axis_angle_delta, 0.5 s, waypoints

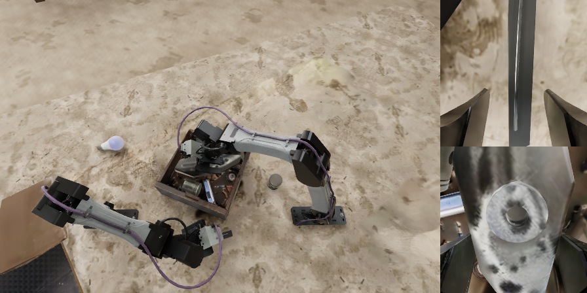R 201 13 77, 0 44 -90, 100 3 2, 79. L -90 48 45, 18 -57 -80, -95 -30 1, 58. Camera -157 -30 919, 46 0 -89, -1 -100 -1

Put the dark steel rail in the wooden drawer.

right position: 0.1 0.0 -2.8; rotation: -0.88 0.39 -0.28 1.7; gripper: 8.7
left position: -0.2 -0.5 -0.5; rotation: 0.51 0.86 -0.04 0.2; gripper: 1.6
